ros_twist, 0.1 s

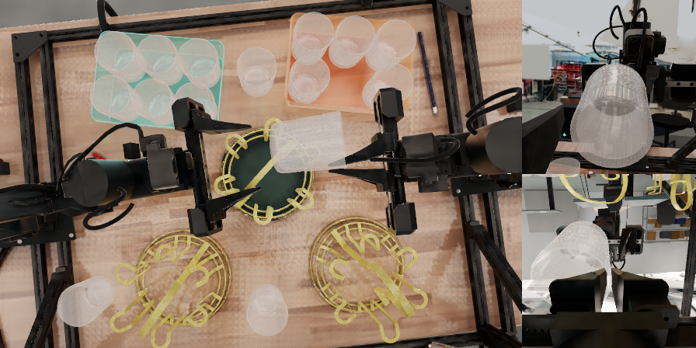R 18 -100 301, 2 99 -16, -100 2 2, 3. L 44 18 302, 5 -97 25, -100 -5 1, 80. Camera 0 9 799, 4 -1 -100, -11 -99 1

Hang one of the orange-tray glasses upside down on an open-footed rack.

right_twist: {linear: {x: -0.012, y: 0.005, z: 0.011}, angular: {x: 0.37, y: 0.00, z: -0.01}}
right_gripper: {position: 0.000}
left_twist: {linear: {x: 0.003, y: -0.013, z: 0.005}, angular: {x: -0.16, y: -0.03, z: -0.07}}
left_gripper: {position: 0.080}
